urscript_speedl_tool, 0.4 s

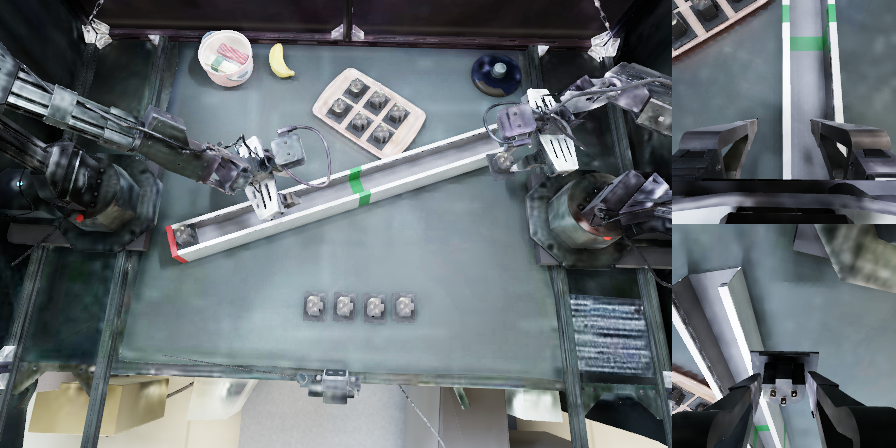R 318 692 340, -30 95 -4, 18 1 -98, 31. L -90 751 307, 52 83 18, 32 1 -95, 53. Camera 813, 0 96 30, 100 1 0

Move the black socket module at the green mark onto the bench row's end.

speedl(in_tool([-0.190, 0.193, 0.080, 0.09, -0.01, 0.21]), a=5) # right
rq_move(168) # right
speedl(in_tool([-0.028, 0.055, -0.049, 0.01, -0.01, 0.00]), a=5) # left
rq_move(27) # left
